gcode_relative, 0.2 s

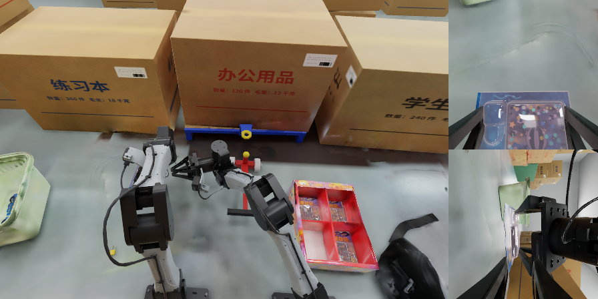R 382 253 158, -31 95 0, 2 1 100, 27. L 367 382 152, 3 71 -70, 100 -3 0, 80. Camera -57 55 863, 62 2 -79, 5 -100 1

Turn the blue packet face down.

T1 G91 G1 X-3.5 Y3.3 Z-2.3 A0.2 B-0.8 C1.0 S25.9
T2 G91 G1 X0.0 Y0.0 Z0.0 A0.0 B0.0 C0.0 S40.1
